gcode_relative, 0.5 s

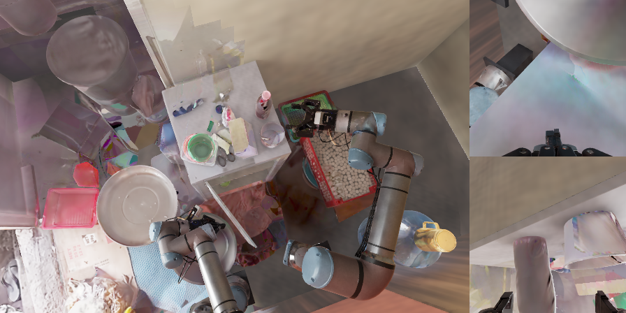R 603 -183 734, 52 77 -37, -80 59 9, 86. L 312 182 387, -19 -84 -51, 84 13 -52, 1. Camera 266 142 1705, 25 -9 -96, -31 -95 0

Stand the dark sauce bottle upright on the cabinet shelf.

T1 G91 G1 X12.4 Y2.1 Z3.1 A-0.6 B-1.7 C0.5 S86.1
T2 G91 G1 X0.0 Y0.0 Z0.0 A0.0 B0.0 C0.0 S0.6
